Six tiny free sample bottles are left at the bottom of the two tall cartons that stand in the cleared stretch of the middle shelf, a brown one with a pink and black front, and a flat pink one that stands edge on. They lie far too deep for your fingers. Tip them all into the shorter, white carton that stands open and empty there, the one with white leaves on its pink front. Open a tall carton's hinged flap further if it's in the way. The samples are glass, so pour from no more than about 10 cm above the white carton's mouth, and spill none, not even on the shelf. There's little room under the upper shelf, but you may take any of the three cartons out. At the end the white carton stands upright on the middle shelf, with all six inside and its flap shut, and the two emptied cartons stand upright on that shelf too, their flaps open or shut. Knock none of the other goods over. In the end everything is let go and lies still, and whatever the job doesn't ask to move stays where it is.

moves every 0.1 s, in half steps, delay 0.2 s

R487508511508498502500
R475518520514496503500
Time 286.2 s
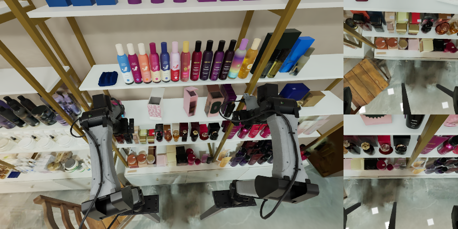C549 R584638356500587550600497506098 L438639343497589546600499508098

R458530535526494506500
R443526551538492508500
R447514555542494509500
R446506567548494509500
R443506573549494511500
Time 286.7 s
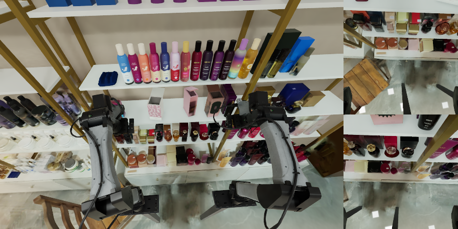C549 R577648359495583556599499511098 L438639343497589546600499508098

R448504569547496511500
R446502571549496511500
R443498575553496511500
R448494567549496511500
R448492569551496513500
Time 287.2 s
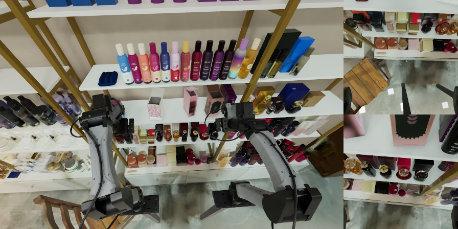C549 R565657369487570571598501518098 L438639343497589546600499508098

R445486573555496513500
R446488567551496513500
R444490569551494513500
R441492573553494513500
R446490567551496513500
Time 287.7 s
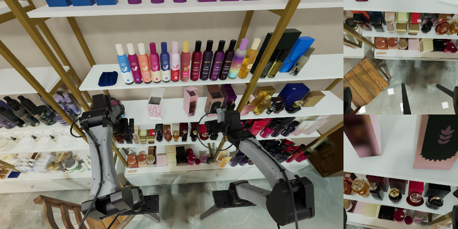C549 R554664378479553582597502524098 L438639343497589546600499508098

R444490565553494515500
R444478563555496515500
R446476559553496515500
R461464542545498515500
R470456536541498515500
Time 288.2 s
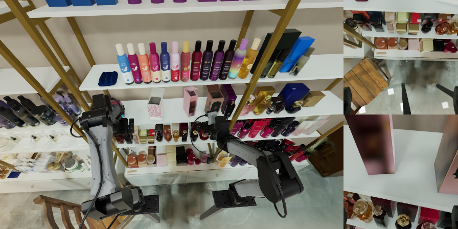C549 R544673388473537589596500529098 L438639343497589546600499508098

R474456530539498512500
R472470528533498510500
R475484520528498508500
R479482515524498507500
R483480513522498507500
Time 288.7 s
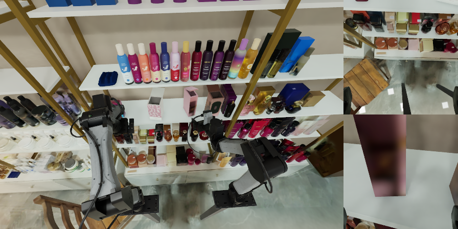C549 R538673395469519593595500532098 L438639343497589546600499508098

R483480511520498507500
R483486511518498505500
R481488511518498505500
R485486509516498505500
R490480505514500503500
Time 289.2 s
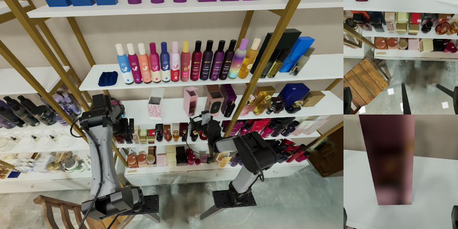C549 R535674397467512594594500533098 L438639343497589546600499508098

R492474503514500503500
R494476504512500503500
R494480504510500503500
R496484504508500500500
R496488502
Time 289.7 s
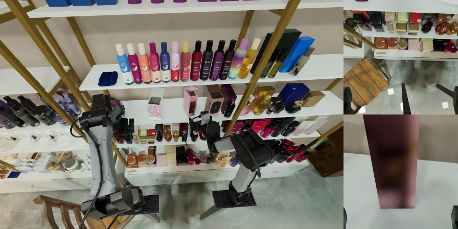C549 R535673397467509594594500533098 L438639343497589546600499508098

R498492502
R498494502
hold
hold
hold
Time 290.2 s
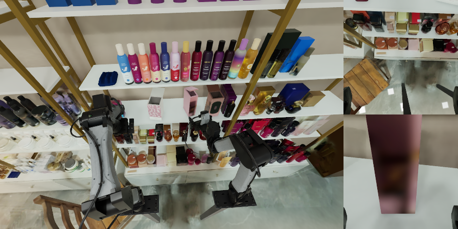C549 R534672397467506594594499533098 L438639343497589546600499508098

hold
hold
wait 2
R496498508502500502500
R491494517504500502500
R482492539508500504500
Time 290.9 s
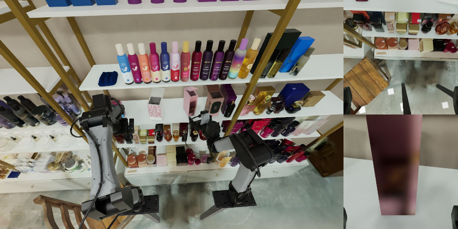C549 R534671398467506594594499533098 L438639343497589546600499508098

R475486555510500505500
R474488563508500504500
R476490557
R483496547
R490504529
